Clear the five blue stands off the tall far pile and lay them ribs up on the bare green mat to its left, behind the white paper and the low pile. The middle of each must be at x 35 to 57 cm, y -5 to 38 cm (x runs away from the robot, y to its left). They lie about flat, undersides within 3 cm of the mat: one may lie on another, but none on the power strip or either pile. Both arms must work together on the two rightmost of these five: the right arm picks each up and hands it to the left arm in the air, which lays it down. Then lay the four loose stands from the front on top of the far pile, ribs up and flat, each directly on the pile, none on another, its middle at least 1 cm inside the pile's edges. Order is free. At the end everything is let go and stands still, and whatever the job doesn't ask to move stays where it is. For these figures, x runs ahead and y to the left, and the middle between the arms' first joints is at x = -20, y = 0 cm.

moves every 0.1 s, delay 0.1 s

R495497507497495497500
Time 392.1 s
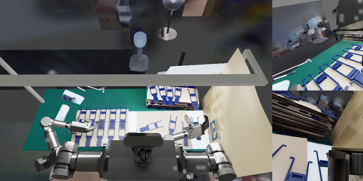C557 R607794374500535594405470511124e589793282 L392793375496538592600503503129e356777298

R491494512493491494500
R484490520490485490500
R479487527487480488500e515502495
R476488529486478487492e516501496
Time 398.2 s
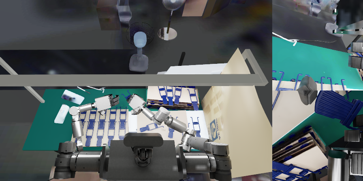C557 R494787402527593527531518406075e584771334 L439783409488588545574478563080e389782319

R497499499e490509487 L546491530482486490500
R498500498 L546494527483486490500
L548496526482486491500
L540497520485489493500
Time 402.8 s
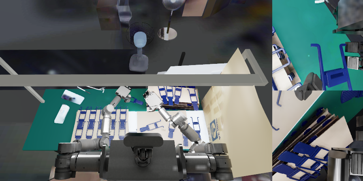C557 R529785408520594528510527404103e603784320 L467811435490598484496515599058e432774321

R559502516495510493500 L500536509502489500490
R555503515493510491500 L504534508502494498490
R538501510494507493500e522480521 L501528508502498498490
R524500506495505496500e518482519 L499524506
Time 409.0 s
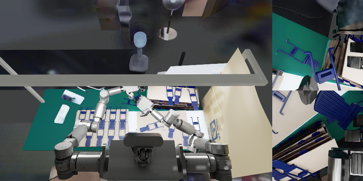C557 R511787399527593526529518406076e599776332 L492781428501600502569498572077e417756345

L499506500500501499500
L497512500
L497516500500501498500
L497519500
L499515499499500499496
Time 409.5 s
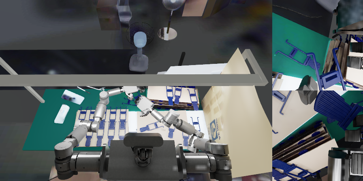C557 R511787399527592527529518406076e599776332 L490786429502600503570496571077e417756345

L501510499
L502507499500500499486
L502504499500500499489
L502502498500500500490
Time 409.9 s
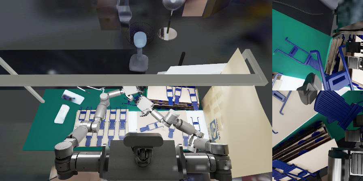C557 R511787399527593527529518406076e599776332 L491790429503600503570496571060e418757344

L501502499500500500487
L500501500500500500492
L501500500499500500492
L501500500500501500492
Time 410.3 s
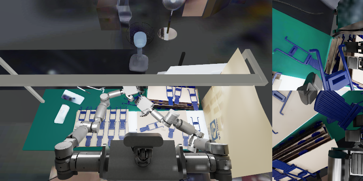C557 R511788399527593526529518406076e599776332 L491790429503600503570496571055e418757344

hold
hold
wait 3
R500500501500500500514
R499500502500500500514
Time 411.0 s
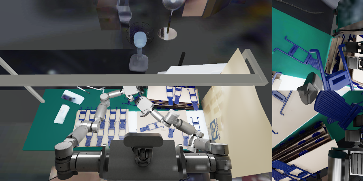C557 R511788399527593526529518406079e599776332 L491791428503600503570496571055e418757344

R499498502500500500519
R500497502500500500515 L499500500
R502491499500500500512e495504495 L497502501499498501490
R505486496500501500507e494505494 L494504503499496502490
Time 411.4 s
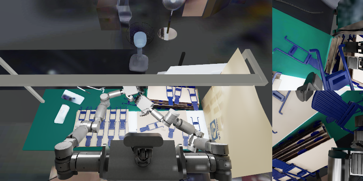C557 R511786400527592527530519406099e599775332 L491791428503600502570496571055e418757344

R518488496499505501500 L482511510498489504490
R534491500500509500500 L470519515496483507490
R548497510501514499500 L463524518495478508490
R556502517501517499500e510511484 L460525518496476507490
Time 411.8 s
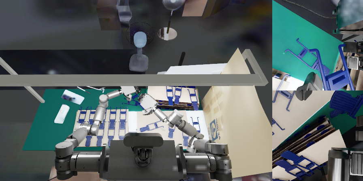C557 R520780400529592525521520404103e600778329 L482796433496600497555504583055e415763340

R561504520500517499500e514508488 L458527516497474506490
R560504520498516499500 L458527515498473506490
R561503521498514499500 L458526513499474505490
R561504521498513500500 L458525512499474504490
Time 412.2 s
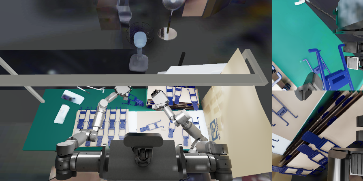C557 R546782408535592516497518402103e606780325 L465807440491599489519512597055e413772333

R554504519499512501500 L456526512500474502490
R547504516499510501500e526493502 L456526511501474501490
R528502509499506500500e519493504 L456526510501475500490
R513500504 L455526510502476499490
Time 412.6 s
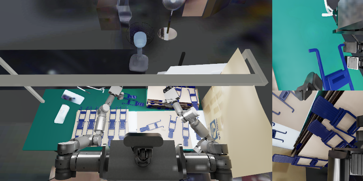C557 R568784415536593508481516403103e616779325 L446817446493599487480511597055e418775327

R503501501 L456525510503479498490
L458524510503483498490
L471521508502489499490
L484519505502495500490
